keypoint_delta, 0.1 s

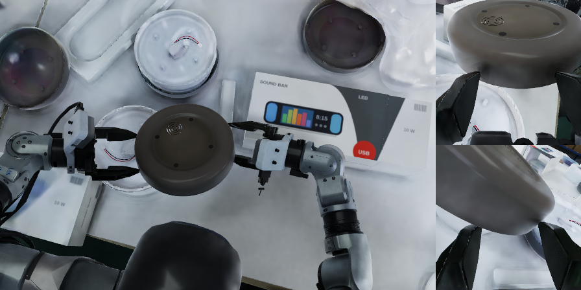R 23 822 188, -93 24 27, 19 -33 93, 47. L -148 798 158, 97 25 4, 13 -37 -92, 67. Camera 978, 0 98 21, 100 0 0

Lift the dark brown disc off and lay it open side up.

R512504486495466523508471512 L529509487505461525503476508
